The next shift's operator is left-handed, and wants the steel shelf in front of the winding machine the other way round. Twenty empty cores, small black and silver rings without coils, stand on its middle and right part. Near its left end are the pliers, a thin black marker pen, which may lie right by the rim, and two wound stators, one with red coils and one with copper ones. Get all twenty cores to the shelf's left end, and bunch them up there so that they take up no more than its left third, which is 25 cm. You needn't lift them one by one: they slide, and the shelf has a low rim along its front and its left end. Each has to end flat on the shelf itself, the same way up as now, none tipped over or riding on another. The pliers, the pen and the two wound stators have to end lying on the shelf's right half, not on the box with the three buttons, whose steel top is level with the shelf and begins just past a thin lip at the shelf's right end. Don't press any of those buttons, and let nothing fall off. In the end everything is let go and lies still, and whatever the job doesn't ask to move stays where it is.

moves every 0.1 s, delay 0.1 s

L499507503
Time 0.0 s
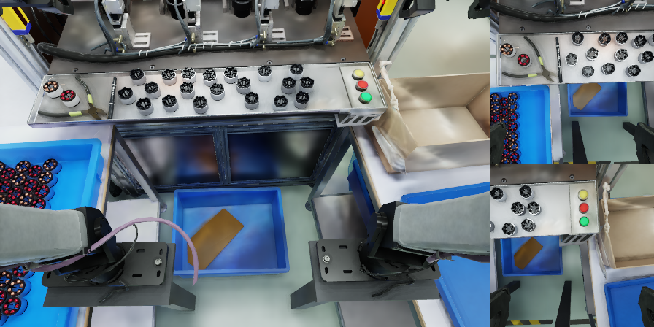C561 R566564345499589546600501502090 L429563343499588548600499503090

L498514505501499500500
L495534512503498500492
L492546518506497501492
L489556525509496501487
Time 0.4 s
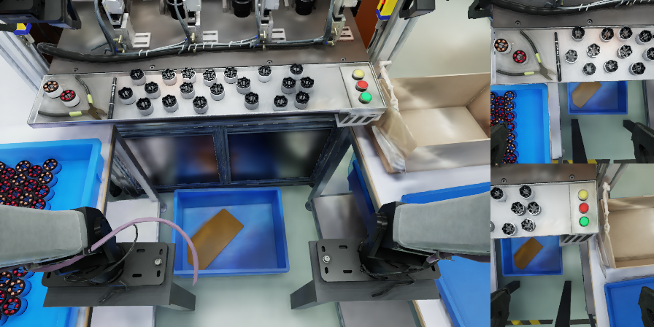C561 R566564345499589546600501502090 L428573344500589545600498504085

L486558533513496502491
L483558540515495503488
L482558543517495504492
L481555547518495504488
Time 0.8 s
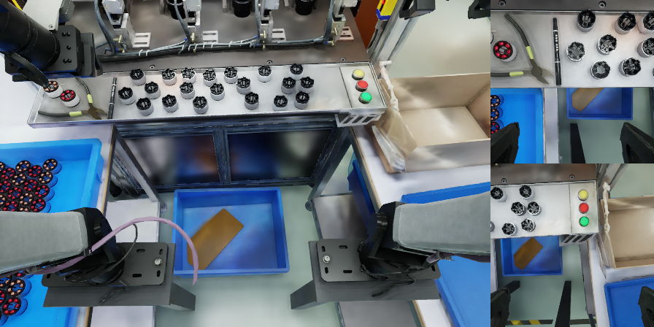C561 R566564345499589546600501502090 L427598349499588547600497507069

L480557547517494504492
L481547544517495504491
L483536541517495504495
L485518535516496504500
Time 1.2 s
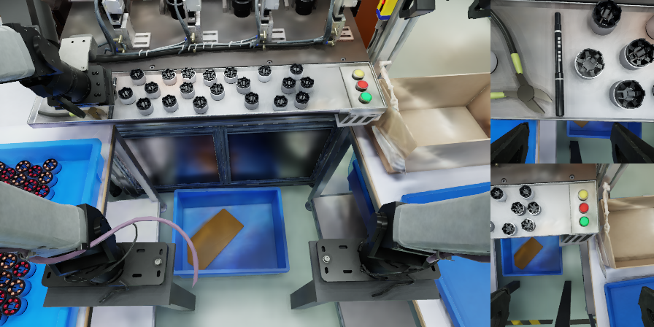C561 R566564345499589546600501502090 L424622356497585552600497510056

L487508530513496504500
L489498522510497503500
L492496514507497502500
L494496507504498501500
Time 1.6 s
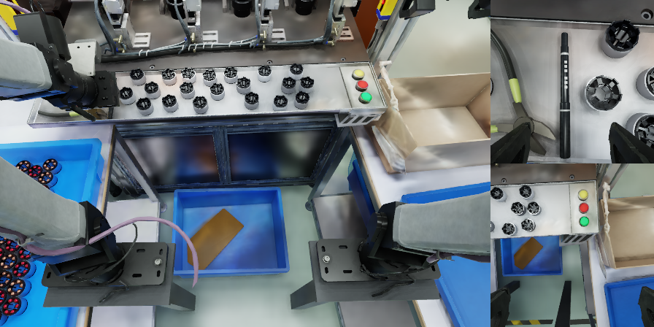C561 R566564345499589546600501502090 L421626363494580560599499511055

L495498504502498501500
L496500501
L496501501
L497501500
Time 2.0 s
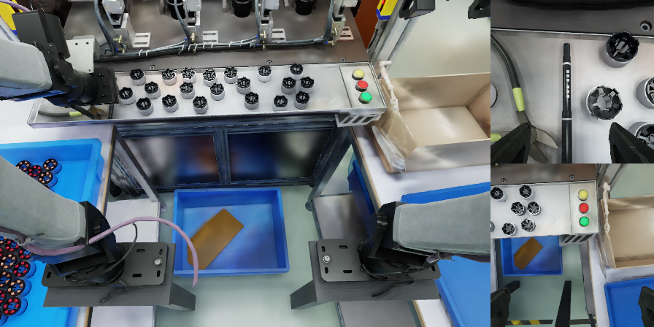C561 R566564345499589546600501502090 L421625365494578562599499512055

L498501500
hold
hold
hold
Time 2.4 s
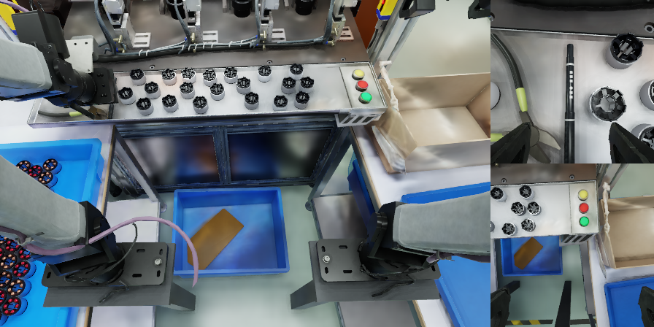C561 R566564345499589546600501502090 L420626365492578562599499513055

hold
L498501507500501500480
L496502515500501500480
L494511522501501500473
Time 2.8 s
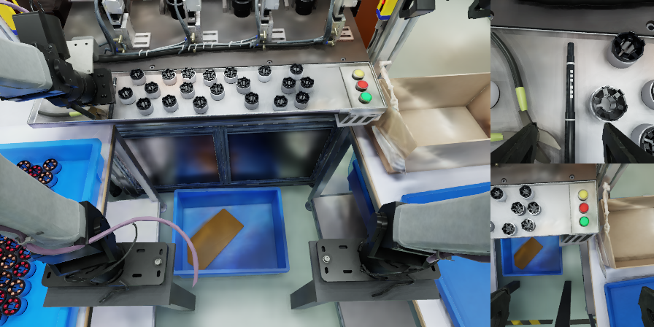C561 R566564345499589546600501502090 L420627365493579561599499513040

L493515528503502500484
L495519522504502501491
L497520515504502501500
L499512512505502501500
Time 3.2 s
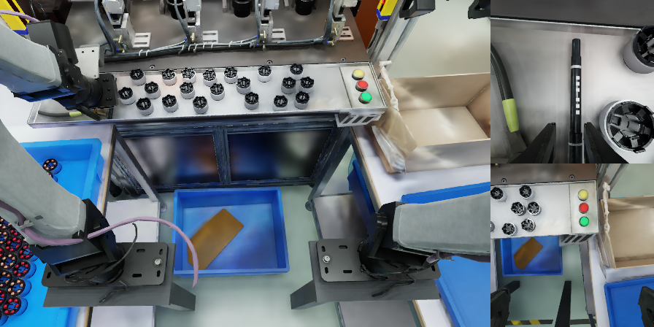C561 R566564345499589546600501502090 L418635369493581559599499514019

L500508509505502501500
L501503506503502501500
L501500504502502501500
L501498503
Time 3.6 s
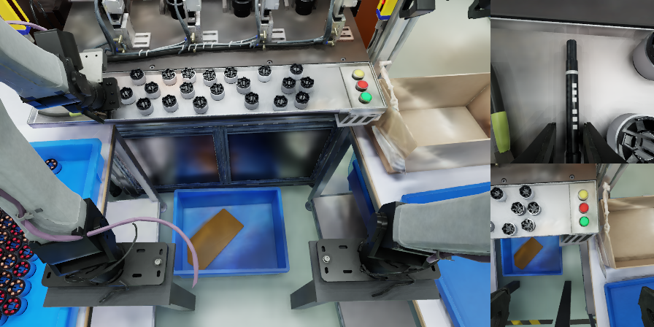C561 R566564345499589546600501502090 L418639371492579561599499514019

L502499502
L502500501
L502500501
L502500501
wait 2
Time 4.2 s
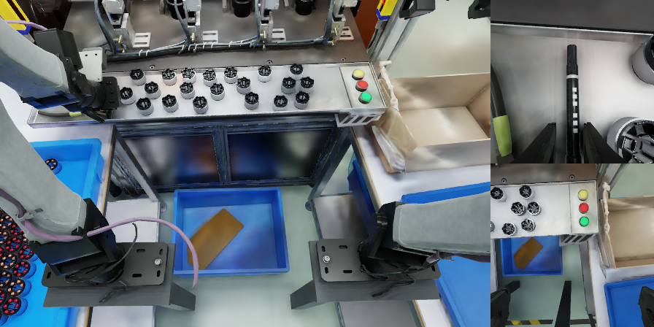C561 R566564345499589546600501502090 L417638372492578562599500513019

hold
hold
hold
L501500500501500499482
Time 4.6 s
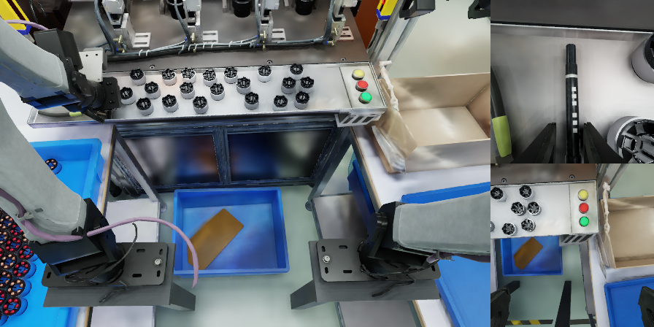C561 R566564345499589546600501502090 L418638372492578562599500513019

L500500500500500499482
L500500500500500500492
L500501499500499500493
L500501499500499500493
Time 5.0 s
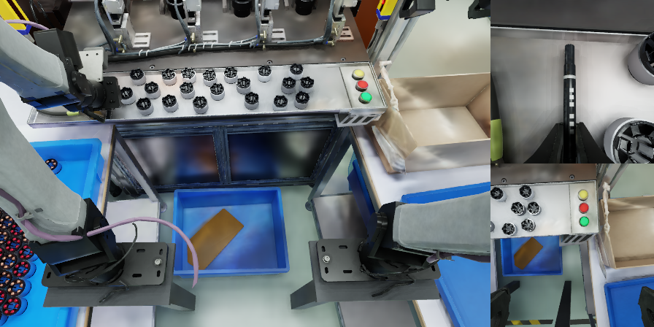C561 R566564345499589546600501502090 L418638372493578562599499512008

L499490499
L499479499
L505462499
L511446502
L530452503502499499493
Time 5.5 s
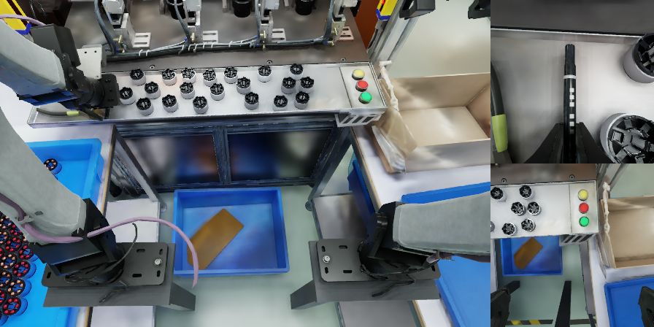C561 R566564345499589546600501502090 L419634371494578562599499512008

L548467504502499497493
L566487501500499495493
L572494501500497495493
L574493502502494495493
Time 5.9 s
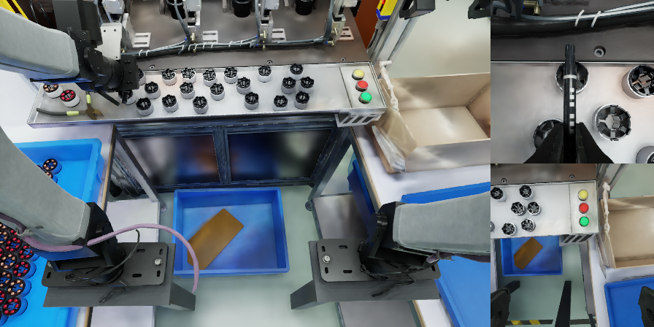C561 R566564345499589546600501502090 L436625374499577564600497505008

L573491504503493495493
L570491506504491495493
L569490511505490495493
L569491512505490495493
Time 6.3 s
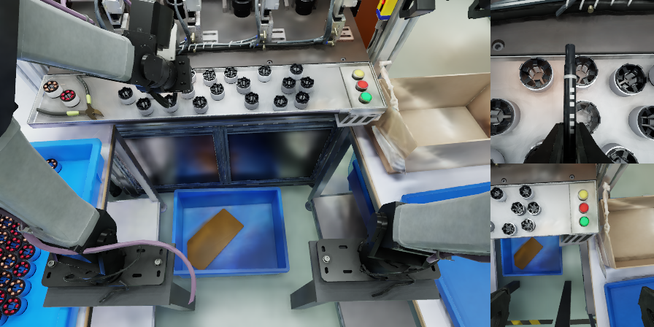C561 R566564345499589546600501502090 L464625374504576565600493502008

L570491512505490495493
L570491511505491495493
L570491510505491496493
L570492510504491496493
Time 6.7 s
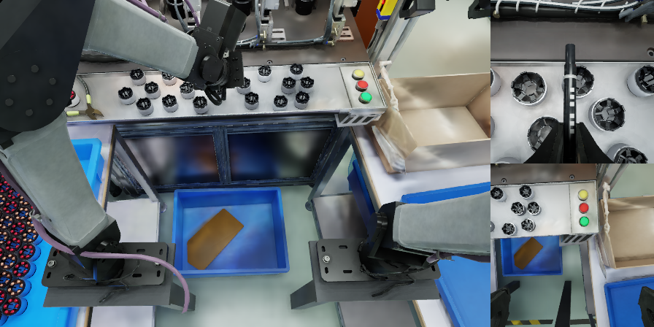C561 R566564345499589546600501502090 L491624377508573567599488502008

L571493509504491496493
L570493509504492496493
L570495507503492497493
L567495507503493498493
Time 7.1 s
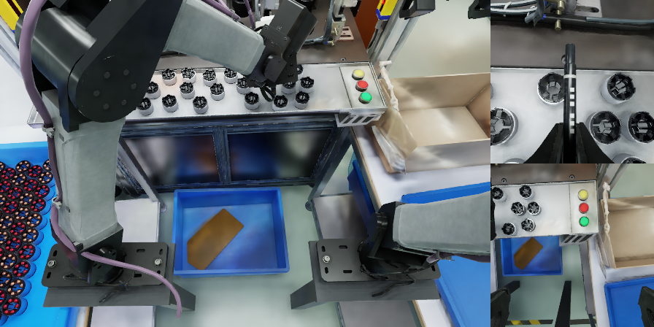C561 R566564345499589546600501502090 L518623380511570570598483502008

L565496506503493498493
L552501504502493499493
L541507503501493500493
L522513501500494502493
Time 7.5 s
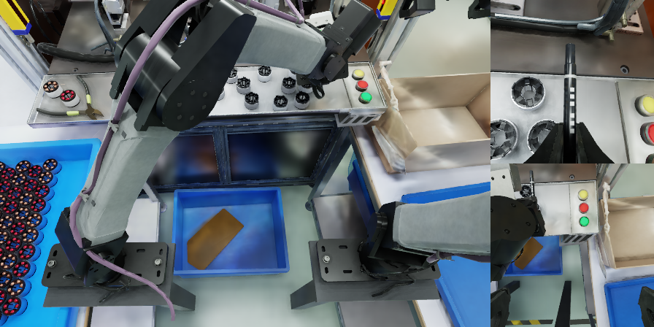C561 R566564345499589546600501502090 L543623383514567573597477502008

L510515501500494503493
L500511500500495503493
L498503501501495502493
L497496501502496501493
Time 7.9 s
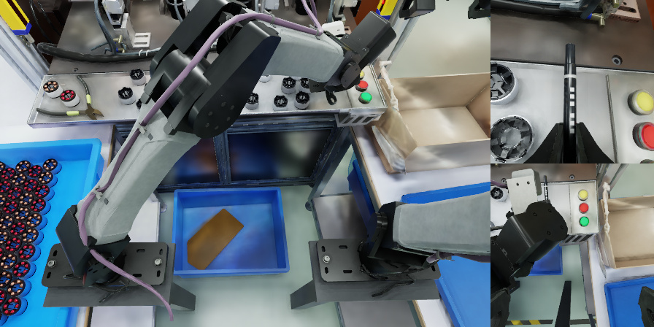C561 R566564345499589546600501502090 L548628383512568572598478504008

L498494502502496501493
L499494501502497501493
L499494501502497501493
L499496500502497501493
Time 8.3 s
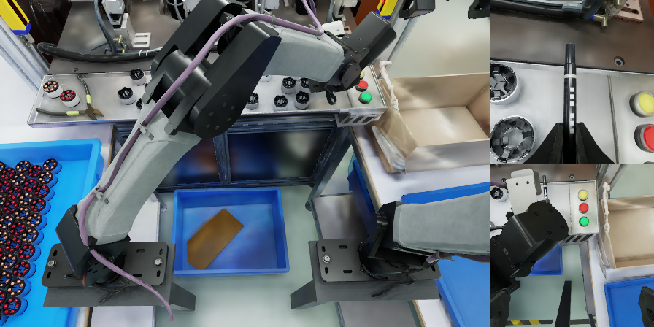C561 R566564345499589546600501502090 L548628383511568573597478506008

L498498500
hold
hold
hold
